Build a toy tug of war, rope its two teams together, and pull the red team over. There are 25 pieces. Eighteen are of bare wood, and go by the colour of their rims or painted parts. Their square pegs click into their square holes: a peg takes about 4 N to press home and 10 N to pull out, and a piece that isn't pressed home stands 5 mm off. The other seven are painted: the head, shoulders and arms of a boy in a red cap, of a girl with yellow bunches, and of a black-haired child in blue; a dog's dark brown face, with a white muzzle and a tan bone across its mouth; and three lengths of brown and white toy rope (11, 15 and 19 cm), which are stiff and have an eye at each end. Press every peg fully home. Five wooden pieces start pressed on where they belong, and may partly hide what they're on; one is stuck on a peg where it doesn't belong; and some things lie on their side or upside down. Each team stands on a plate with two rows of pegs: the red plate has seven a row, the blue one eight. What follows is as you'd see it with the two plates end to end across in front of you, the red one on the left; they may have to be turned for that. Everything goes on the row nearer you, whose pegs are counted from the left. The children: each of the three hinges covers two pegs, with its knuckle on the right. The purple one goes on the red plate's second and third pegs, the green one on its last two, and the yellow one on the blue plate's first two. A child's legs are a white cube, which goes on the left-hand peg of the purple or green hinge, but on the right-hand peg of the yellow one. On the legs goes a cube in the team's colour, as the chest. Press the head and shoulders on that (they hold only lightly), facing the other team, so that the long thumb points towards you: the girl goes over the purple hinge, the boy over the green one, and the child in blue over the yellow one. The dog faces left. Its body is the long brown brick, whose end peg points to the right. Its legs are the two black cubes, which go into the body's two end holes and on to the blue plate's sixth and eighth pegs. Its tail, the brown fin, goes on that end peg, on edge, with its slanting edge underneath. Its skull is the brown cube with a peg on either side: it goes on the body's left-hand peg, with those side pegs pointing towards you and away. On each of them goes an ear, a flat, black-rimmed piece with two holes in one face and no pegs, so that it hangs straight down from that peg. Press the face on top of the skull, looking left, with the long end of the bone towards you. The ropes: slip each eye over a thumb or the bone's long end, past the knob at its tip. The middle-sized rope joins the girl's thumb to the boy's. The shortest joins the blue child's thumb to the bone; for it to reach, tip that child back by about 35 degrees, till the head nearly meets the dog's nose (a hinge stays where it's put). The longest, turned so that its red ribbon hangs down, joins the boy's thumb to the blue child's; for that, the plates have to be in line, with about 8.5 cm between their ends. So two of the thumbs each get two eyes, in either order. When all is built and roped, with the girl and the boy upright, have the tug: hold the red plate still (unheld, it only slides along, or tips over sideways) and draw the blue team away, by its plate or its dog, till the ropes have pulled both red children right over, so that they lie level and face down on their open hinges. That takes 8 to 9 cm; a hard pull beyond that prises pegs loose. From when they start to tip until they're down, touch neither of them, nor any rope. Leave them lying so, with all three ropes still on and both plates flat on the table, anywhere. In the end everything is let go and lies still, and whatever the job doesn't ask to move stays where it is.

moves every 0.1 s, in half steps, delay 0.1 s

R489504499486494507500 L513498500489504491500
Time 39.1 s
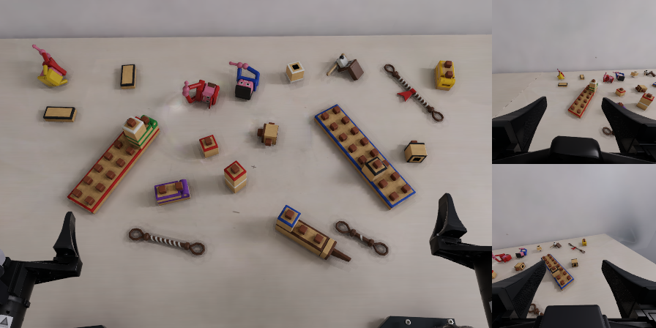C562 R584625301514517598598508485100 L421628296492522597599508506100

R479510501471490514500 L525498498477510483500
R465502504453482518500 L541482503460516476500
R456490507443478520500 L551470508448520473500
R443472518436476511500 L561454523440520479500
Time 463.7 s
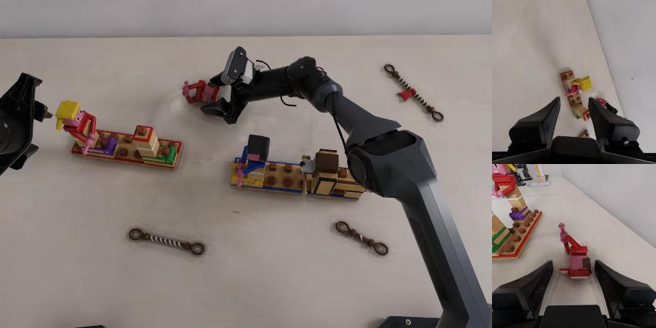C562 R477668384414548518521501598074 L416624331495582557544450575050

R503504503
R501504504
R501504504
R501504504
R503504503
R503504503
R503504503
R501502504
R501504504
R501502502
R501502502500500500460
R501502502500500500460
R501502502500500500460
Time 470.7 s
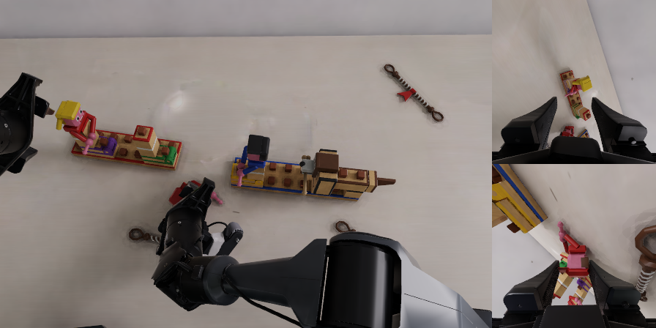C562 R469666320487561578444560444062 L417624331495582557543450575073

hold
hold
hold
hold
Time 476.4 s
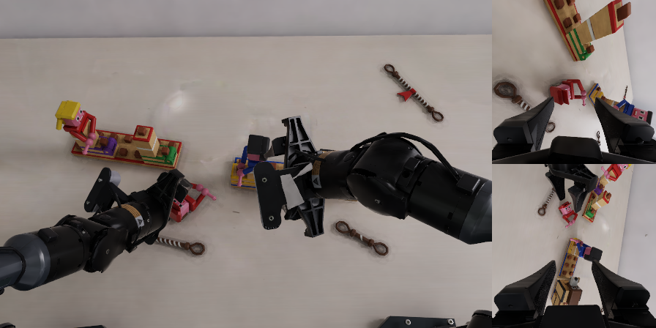C562 R509631314460583539480451585064 L467658315531576557556437554074

R498490505 L497510499494498502500
R497490503 L499510498494498500500
R497490503 L501510497
R497490503 L499510498494498500500
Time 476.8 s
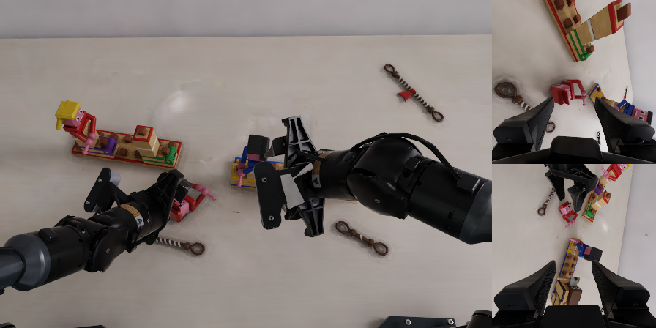C562 R510631314460583539480451585064 L467658315531576557556437554074

R497490503 L497510499494498502500
R497490503 L497510499494498502500
R497492503 L497510499494498502500
R499496503 L497510499494496500500
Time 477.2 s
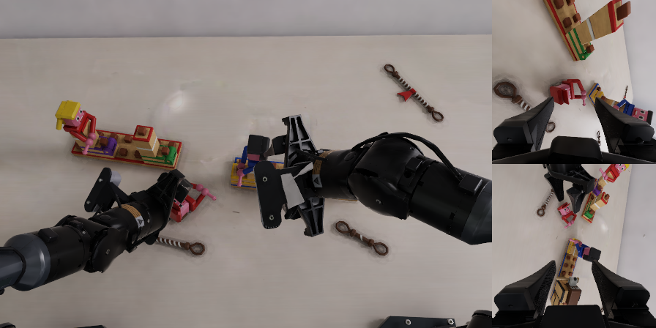C562 R509630314459582540481450584064 L467658315531576557557437554074

L497510499494496500500
L497510499494496500500
L499510498494496500500
R520496510495516504500 L498496501499492492489
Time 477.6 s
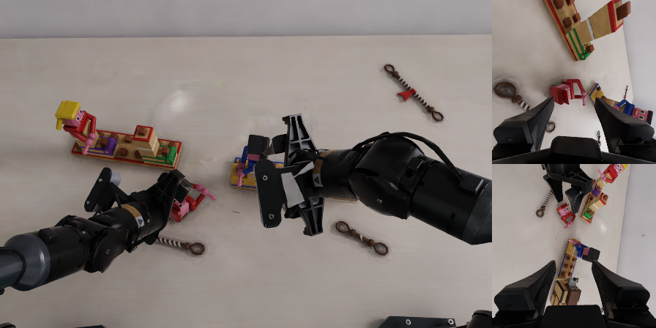C562 R509630315459582540482450584064 L467658315531577556557438554074

R540496518488532508500 L497480503507486483489
R578492530482556515500 L492488490510498492494
R607492535479572518500 L488500477512514504500
R638492533476588523500 L492514482506530523500
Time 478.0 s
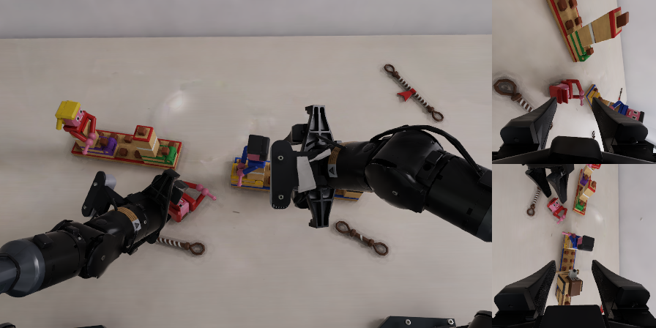C562 R519628320463581545509455589064 L465657314532574559553434553064

R657490531478596527500 L501520489501540534500
R667492517478602529500 L504516501496540537500
R669494505479606531500 L504518505494538538500
R665496487482606534500 L501516508493534534500
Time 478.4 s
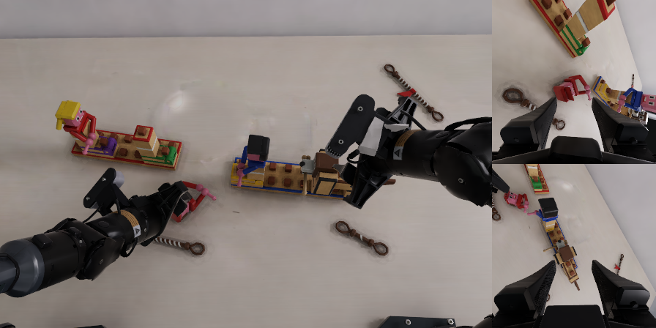C562 R546625324478582554564470571064 L467659313531579553574445538064

R661498476486606534500 L500516506492532532500
R646500462490600531500 L499514504490530531500
R631502457491594530500 L497512503491530529500
R607504455494580525500 L496512501490530527500
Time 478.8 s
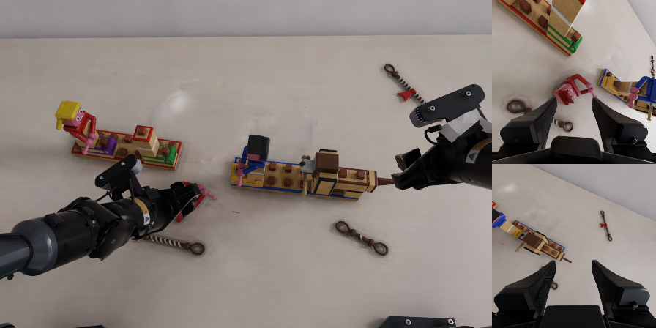C562 R571624320496582558597489523064 L467660314527585545588459525064

R590506454496568520500 L496512501490528525500
R567506460499552515500 L496510499489526523500
R552506467499540509500 L496510499489526523500
R531504479497522503500 L493508498489528523500
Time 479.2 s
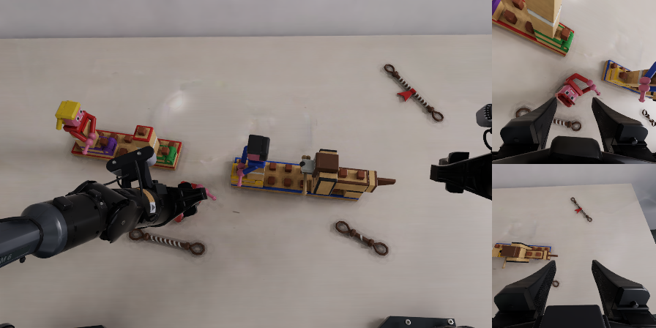C562 R584624314507581558599500489064 L468661314522590538595472511064

R517504488496510501500 L493508498486530522500
R508504493 L491506499486532522500
R504504494 L492506496486532522500
R502504495 L494504494486532522500
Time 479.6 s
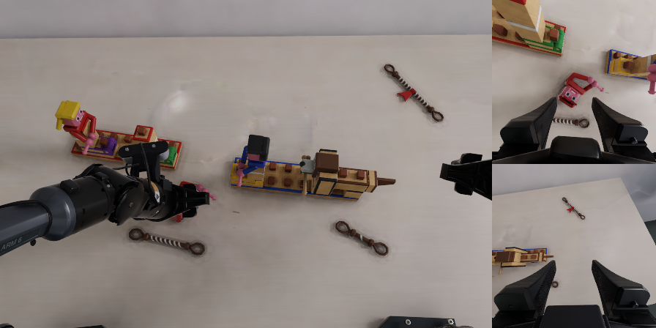C562 R586624313509581558599501484064 L467661315518594529598483494064

R502504495 L491504493484534522500
R501504496 L489502493483536523500
R500504494 L487500494483540523500
R500504494 L487498492480542522500
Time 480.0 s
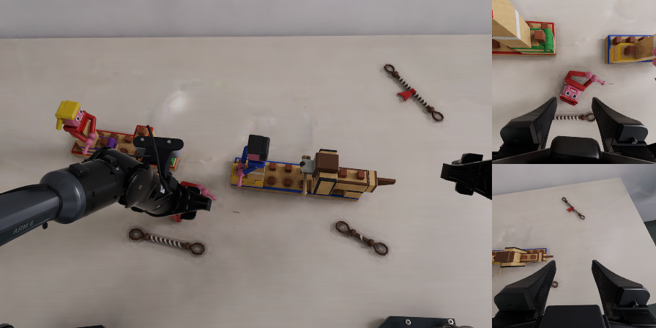C562 R586624313509581558599501484064 L467661314512597519597493476064

R499504496 L486496490480544522500
R501506496 L484494491477546520500
R501506496 L484492491477548520500
R499506496 L489492504482540515500
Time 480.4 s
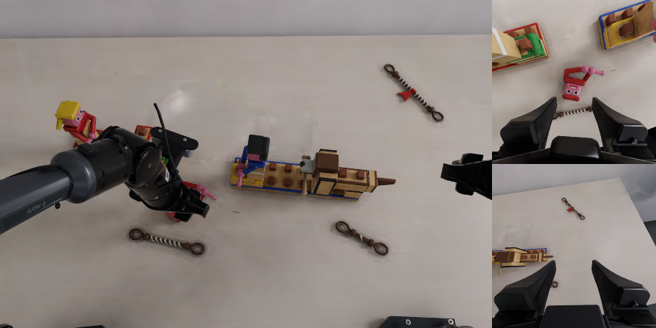C562 R586624313509581558599501484064 L466660313506600508588499452064

R499506496 L496494512489532510500
R499504496 L494510506492518507500
R499506496 L492526496491508505500
R499506496 L492524494493502505500
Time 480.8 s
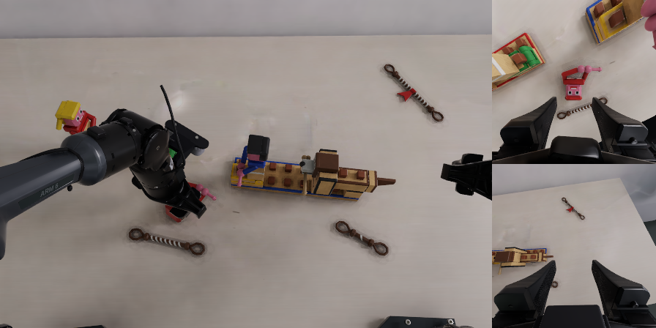C562 R586624313509581558599501484064 L466660315502600503580500440064

R499504496 L492516496495500504500
R499504496 L493510498
R499504496 L495508498
R499504496 L495508498
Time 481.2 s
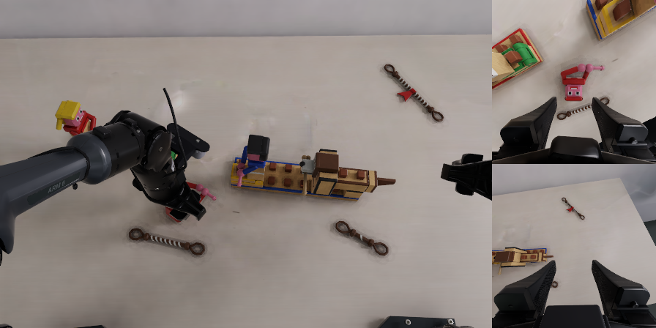C562 R586624313509581558599501484064 L465661314501600502580500440064

R499506496 L495508498
R499504496 L495508498
R499504496 L495508498
R499504496 L495508498
R499504496 L495506498
R499506496 L495504498
R499504496
hold
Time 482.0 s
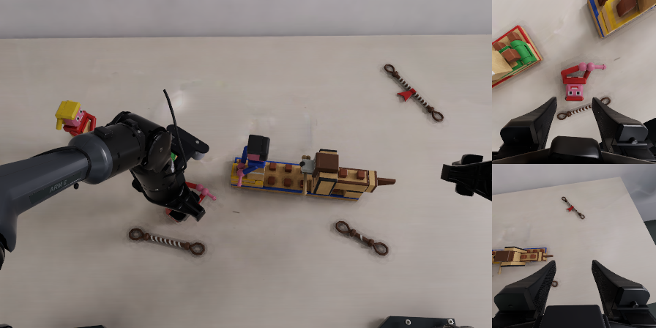C562 R586624313509582557599501484064 L465662314501600501580500440064

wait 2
L504516505501500497500
L506530513503500497500
L505544509
L503548501500500500500
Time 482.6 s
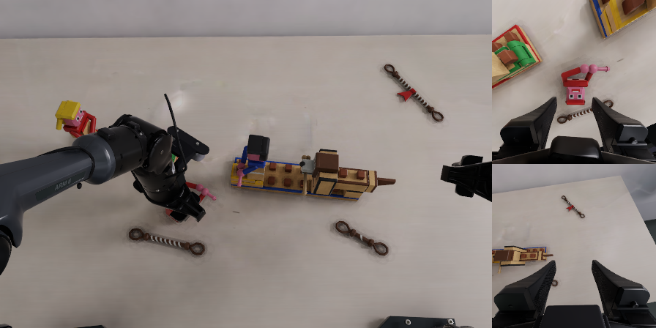C562 R586624312509582557599501484064 L465666315501600502580500440064

L500544494
L501536489496500501500
L504520492
L505508496
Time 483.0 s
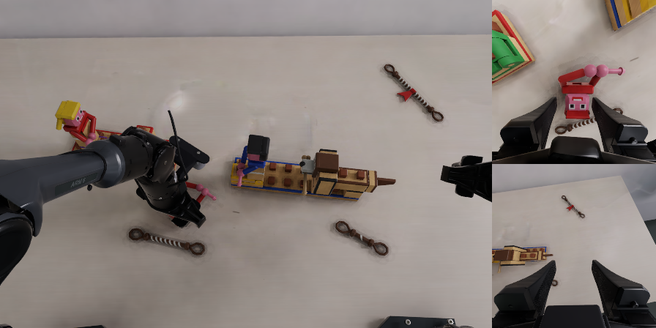C562 R586624312509582557599500484064 L464672314500600501580501440064

L506502498
L506500498
L506500498
L506500498
L506500498
L504500499
L504500499
L504498499
L504500499
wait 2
L504498499499500498460
L504498499499500498460
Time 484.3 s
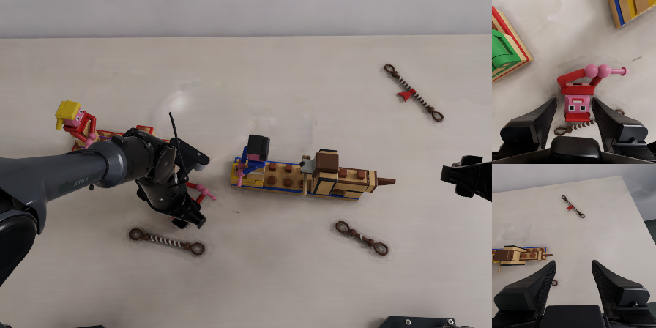C562 R586624312509582557599500484064 L464673314500600500580500440049

L502498499500500500460
L502500499500500500462
L502498499500500500462
L502498499500500500462
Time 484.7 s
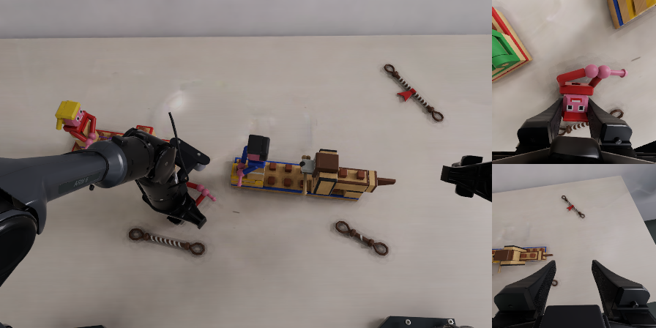C562 R586624312509582557599500484064 L464673314500600500580500440038

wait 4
L498482494496500501490
L494464489494500502490
L493452486498500501490
L494442487504500499490
L485448469506498498490
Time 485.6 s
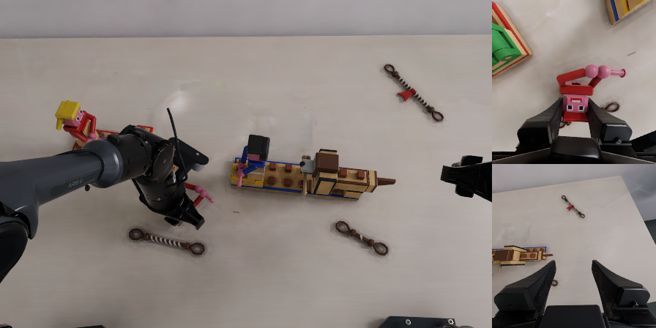C562 R586624312509582557599500484064 L464668312500600499580499440038

L470456445
L479468433499490503490
L497474436499486503490
L539478448501482502490
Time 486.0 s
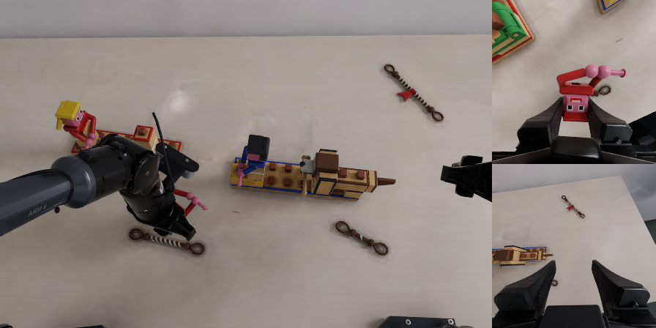C562 R586624312509582557599500484064 L462663303500600500582499443038

L569482455501482502490
L602486458502484499490
L623486464504484499490
L629494464502488499490
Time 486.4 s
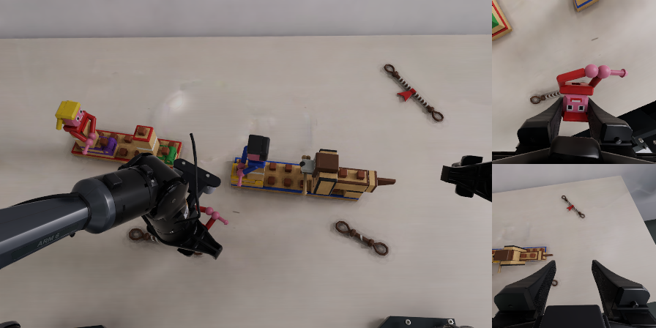C562 R586624312509582557599500484064 L477661295501600500586500449038

L629500462502492499490
L615504471
L601506480503498501490
L587512502
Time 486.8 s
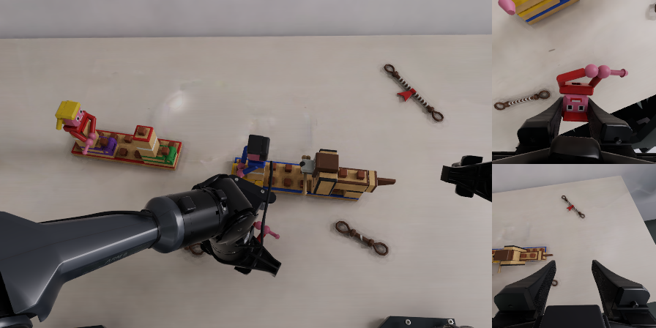C562 R586624312509582557599500484064 L498662289501600501587499451038

L578516517501500502490
L572518530502502499490
L567520536503502497490
L543526525
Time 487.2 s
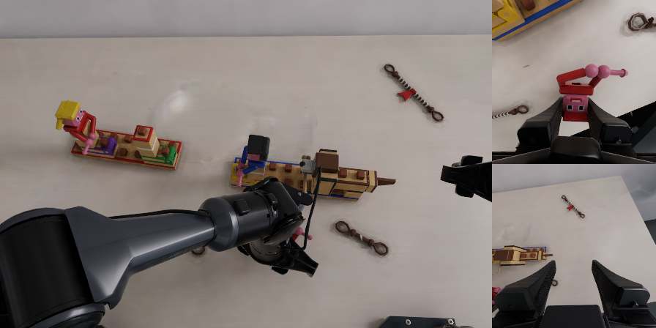C562 R586624312509582557599500484064 L511667292502600501587499450038

L522534514
L506532506501500502490
L504526505
L502514506
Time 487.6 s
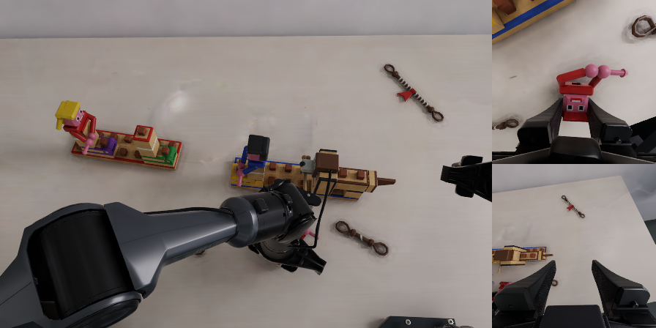C562 R586624312509582557599500484064 L512673293500600500587500450038

L502504506
L499502504
L499502504
L499502504
L499502504
L499504504
L499502504
L499502504
L499502503
L499502503
L499502503
L499502503
L499502503502500499515
L499502503500500500515
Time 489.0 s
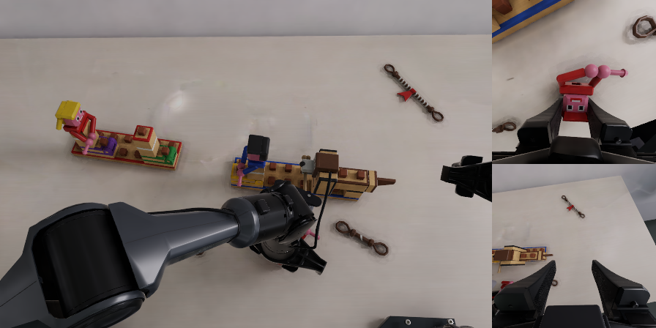C562 R586624312509582557599500484064 L513673293501600501587500450039

L499502503500500500514
hold
hold
hold
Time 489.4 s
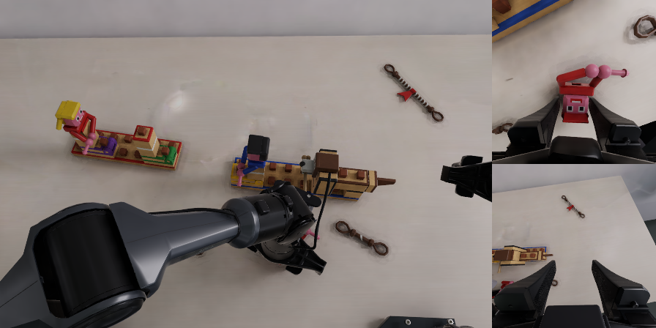C562 R586624312509582557599500484064 L513673293501600501587500450053

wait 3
L495482498499500503500
L490466495498500505500
L492448496
L497432497
L499424504503500497500
L497422510505500496500
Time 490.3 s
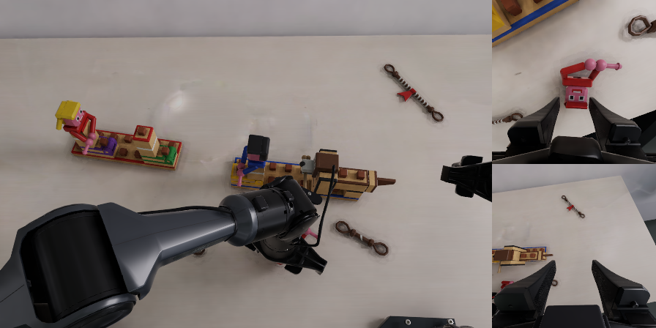C562 R586624312509582557599500484064 L512666292499600499586501450053

L480422528506498494500
L466424548507494489500
R490500508497486491500 L441426569510488486500
R477502514492474484500 L421430578513486487500
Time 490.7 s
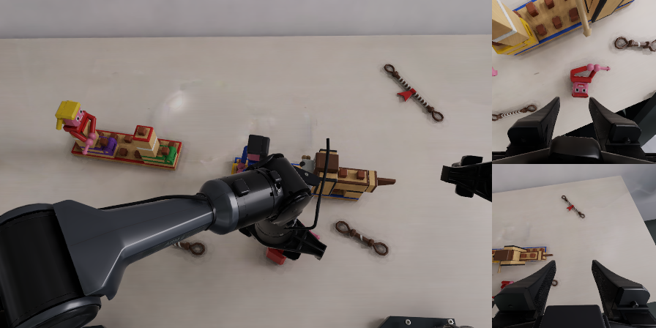C562 R586624313509582557599499485064 L508655299504600503588498453053

R452500527488452472500 L400432579514484487500
R434504536484436465500 L388430581516482486500
R407506543484420455500 L375430579520480485500
R386506544485412450500 L367430574523478486500
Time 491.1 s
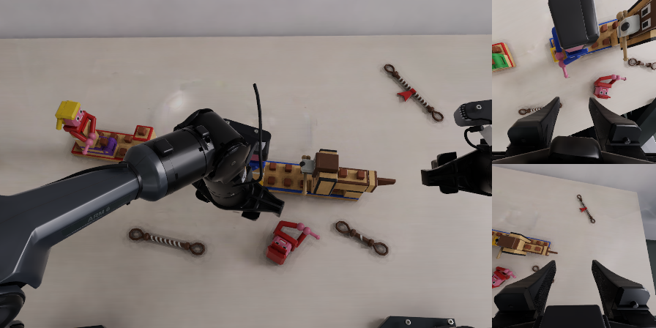C562 R575624318505585553596482519064 L489644311510599511593495463053

R369506537491408448500 L358432560525476487500
R361508531494408447500 L350434550528476488500
R360518510497406448500 L344440533529474492500
R360528493496404446500 L340444521530474494500
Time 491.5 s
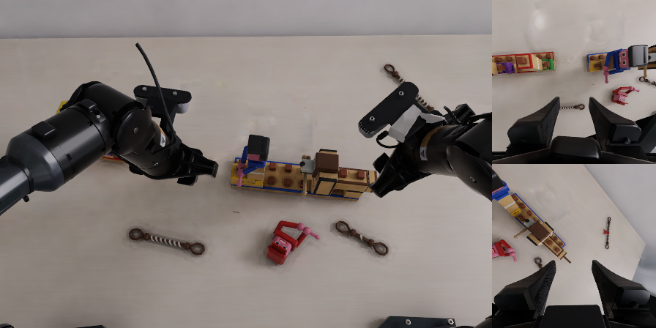C562 R552626324502586551563459566064 L465634320513596525597493477053

R373550470489404444500 L340452502531472498500
R383564456486406441500 L340456490534470501500
R405574446484416442500 L349464474533470503500
R421576443483422445500 L358468462532468506500
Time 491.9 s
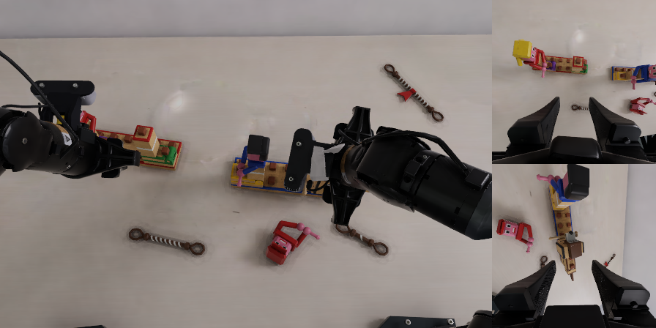C562 R531635318503589545504454589064 L438628319508590543600495494053

R439576439483428445500 L381478456526472508500
R446574436485428444500 L398484457524474509500
R454572435487430445500 L423490461520478508500
R461570435487434445500 L440492466517480507500
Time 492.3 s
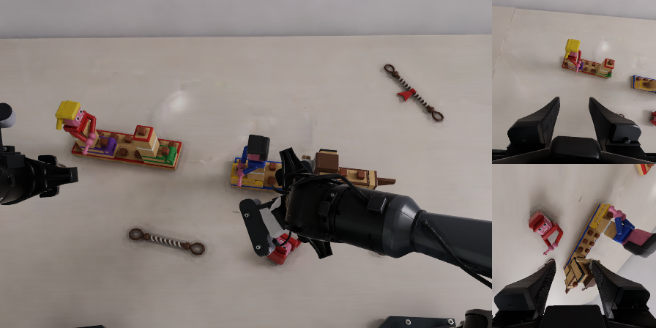C562 R520648307512591540455469583064 L419626311495585553600499510053

R469558441490442453500 L466492480511486502500
R475550445492448458500 L485492493507494502500
R479540450495454466500 L496492499
R479534452495458468500 L499492503
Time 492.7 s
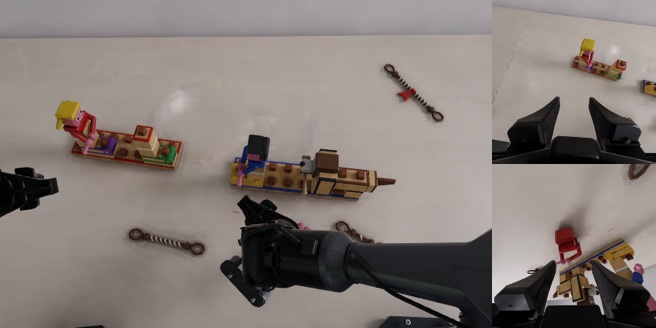C562 R514657298520589541425487565064 L415626308492583555599500515053

R484528459498466475500 L499492503
R488522466499474479500 L498492501
R498512482500484487500 L498492501
R502506493501492491500 L498492501
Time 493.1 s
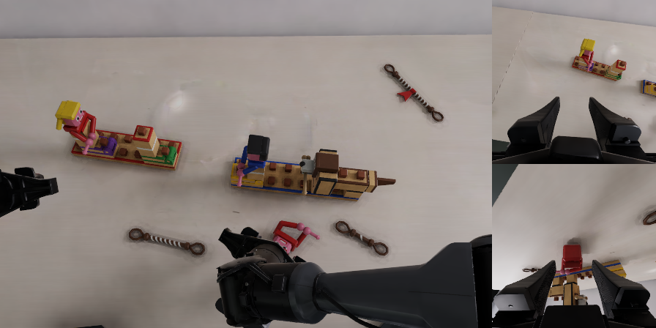C562 R511662292523587543414497551064 L415626308492583555599500515053

R506502498 L499492503
R506500500 L499494503
R508500499 L499494503
R506500500 L496494501
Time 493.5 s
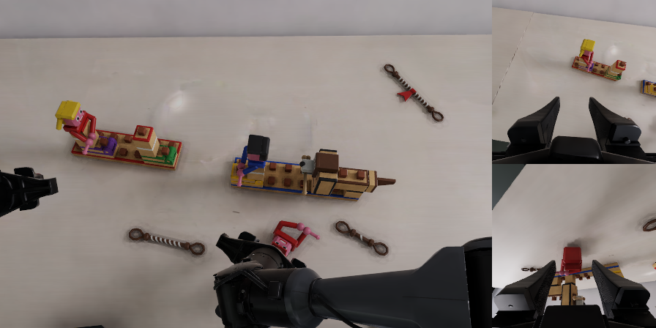C562 R510662292523587544413498550064 L415626308492583556599500515053

R506500500 L496494501
R506500500 L499494503
R508500499 L499494503
R508500499 L501494502
R506500500 L501494502
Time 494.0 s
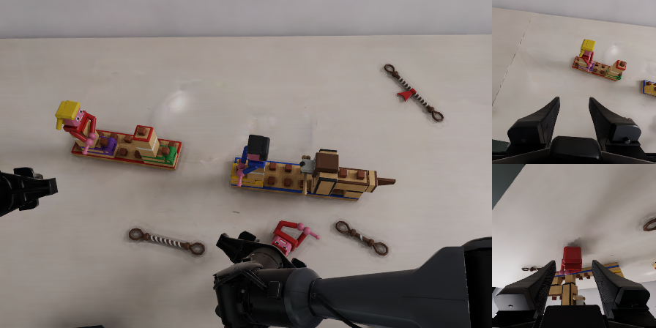C562 R511662292523587544413498550064 L415625308491583556599501515053

R506500500 L499494503
R506500500 L499496503
R506500500 L499496503
R505514507501506502500 L499496503
R502528512501512504500 L499496503
R508540518501510502500 L499494503
R514546523500508500500 L501496502
R520540521 L499496503
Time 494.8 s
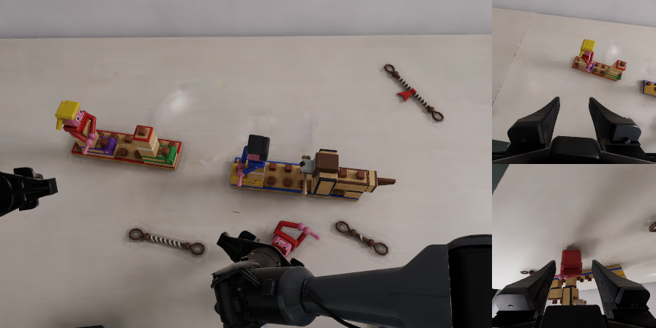C562 R511666294525586544415498552064 L415625308491583556599501515053

R521534518499504498500 L499496503
R517522511 L499496503
R511512507 L501494502
R507508502 L501496502
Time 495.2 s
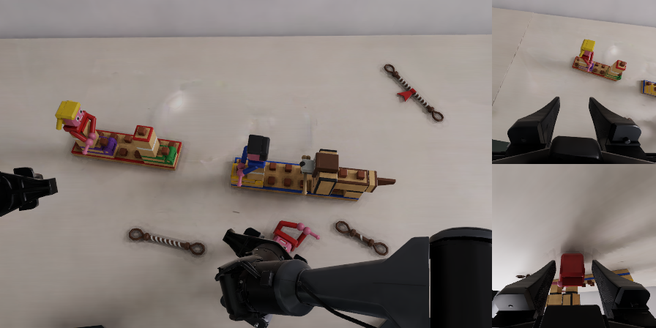C562 R513669296526586544415499553064 L415625308491583556599501515053

R506506500 L499496503
R507506502 L499496503
R507506502 L499496503
R506506500 L499496503
R506506500 L499496503
R507506502 L499496503
R507506502 L499496503
R507506502 L499496503
R507506502 L501496502
R506506500 L501496502
R504506501 L499496503
R503504501 L499496503
L499496503
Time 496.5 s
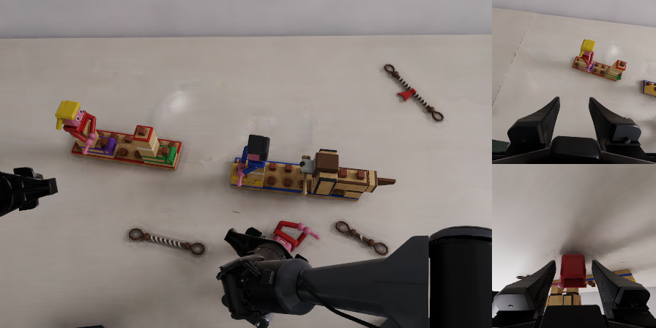C562 R513670296526586543416498554064 L415625308491583556599501515053

L499496503
L499496503
L499496503
R502502499500500500460 L499496503
R502500499500500500460 L499496503
R502500499500500500460 L499496503
R500500500500500500463 L499494503
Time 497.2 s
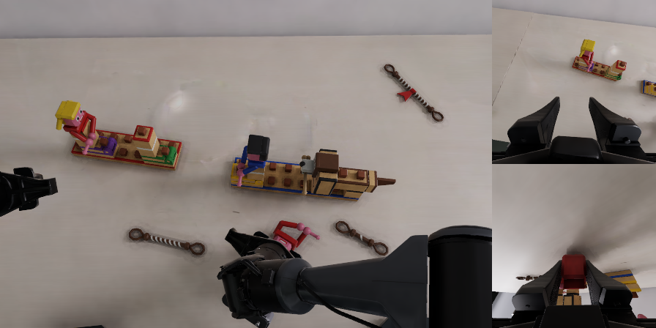C562 R514670296526586543416498554038 L415625308491583556599501515053

R500500500500500500463 L501496502
R500500500500500500463
L501496502
L498496501
L498496501
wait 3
R504482501501500496490
R509464501500500494490
